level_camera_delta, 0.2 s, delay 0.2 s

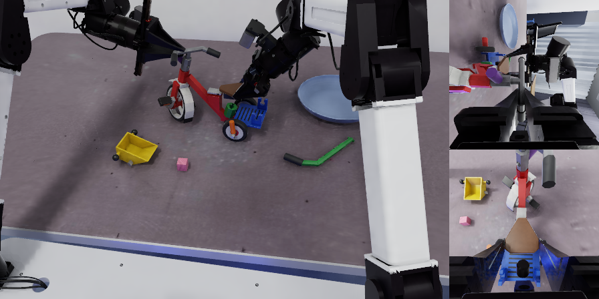R 29 449 702, -66 74 14, 25 4 97, 50. L -98 366 720, 94 27 -20, 27 -96 -4, 10. Camera 550, -1 66 75, 100 1 0

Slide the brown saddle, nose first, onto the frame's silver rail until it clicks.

R495499501499502499486 L500500500500500500490
